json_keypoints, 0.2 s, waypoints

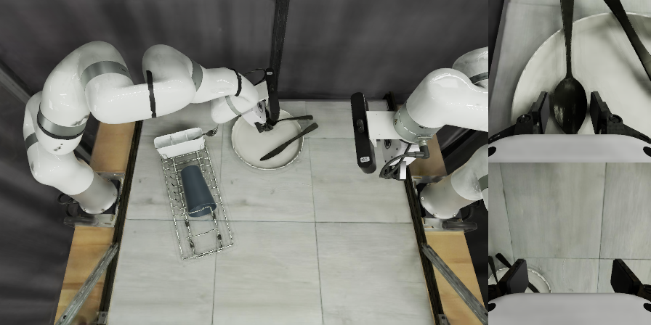R 20 -264 287, 4 -4 -100, -100 0 -4, 89. L 284 -5 21, 5 -53 -85, -100 -9 0, 49. Camera -310 73 984, 41 0 -91, 1 -100 0
{"right": {"points": [15.5, -258.3, 406.4, 74.5, -263.8, 288.7, -34.2, -263.6, 284.5]}, "left": {"points": [278.3, 58.7, 122.7, 249.6, -7.9, 21.1, 318.1, -1.7, 21.0]}}

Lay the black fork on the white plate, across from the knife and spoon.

{"left": {"points": [278.3, 58.9, 122.6, 246.4, -8.1, 21.1, 321.2, -1.4, 21.0]}}
